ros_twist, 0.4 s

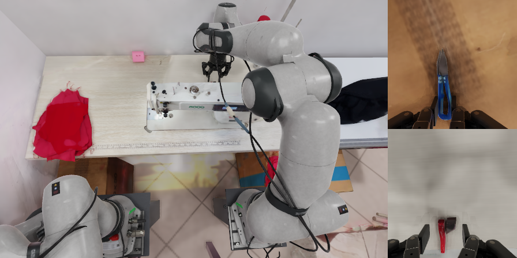R 613 -161 31, -31 3 -95, -7 -100 -1, 52. L -56 585 -203, 0 -2 -100, -33 -94 2, 22. Camera 67 8 919, 30 -6 -95, -5 -100 5

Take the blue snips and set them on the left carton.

right_twist: {linear: {x: 0.001, y: 0.000, z: -0.004}, angular: {x: 0.00, y: 0.00, z: 0.01}}
right_gripper: {position: 0.052}
left_twist: {linear: {x: -0.001, y: -0.002, z: 0.000}, angular: {x: 0.00, y: 0.01, z: 0.00}}
left_gripper: {position: 0.000}
